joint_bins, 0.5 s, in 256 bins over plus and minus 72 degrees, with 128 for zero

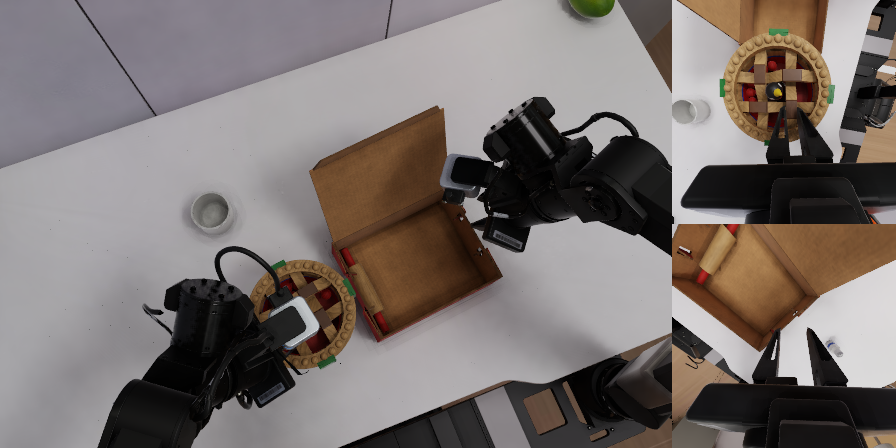R joints 21 99 -84 56 6 -30, 294 -202 124, 22 20 -95, 77 -64 4, 33. L joints -37 94 -73 41 -19 39, 231 90 134, 10 -52 -85, -98 -19 -1, 13. Camera 171 51 843, 24 -9 -97, -36 -93 0

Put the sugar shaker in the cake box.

101 115 161 93 121 168 105 97 143 112 119 165 70 0
